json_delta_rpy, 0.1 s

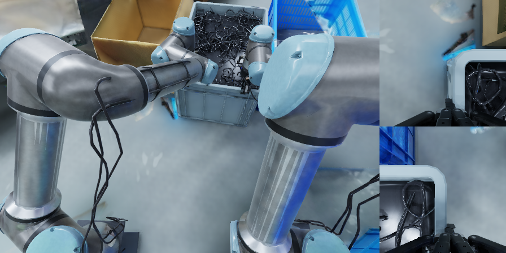R 624 -234 353, -1 1 -100, -98 18 1, 0. L 672 25 351, 0 0 -100, 98 -18 -1, 0. Camera 52 -19 1126, 45 3 -89, 1 -100 -3

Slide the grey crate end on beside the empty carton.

{"right": {"position": {"x": 1.7, "y": -0.4, "z": 0.1}}, "left": {"position": {"x": 2.0, "y": -0.4, "z": -0.1}}}
